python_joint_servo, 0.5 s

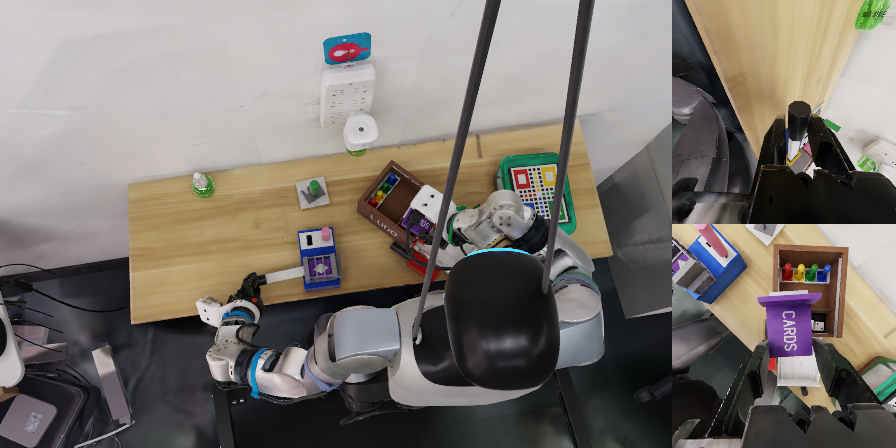R joints -43 -21 39 -12 85 84 -46, 229 3 132, 26 37 -89, 81 -59 -1, 43. L joints 8 28 61 42 -80 70 0, 138 338 50, 73 -9 -67, 68 14 72, 20. Camera -71 178 1220, 27 0 -96, 0 -100 0
right.servo_j([-0.748, -0.373, 0.687, -0.209, 1.486, 1.470, -0.806])
right.gripper.move(0.043)
left.servo_j([0.147, 0.481, 1.069, 0.740, -1.390, 1.219, 0.000])
left.gripper.move(0.020)

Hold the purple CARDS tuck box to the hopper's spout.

right.servo_j([-1.162, -0.173, 1.415, 0.035, 0.903, 1.032, 0.097])
right.gripper.move(0.000)
left.gripper.move(0.000)
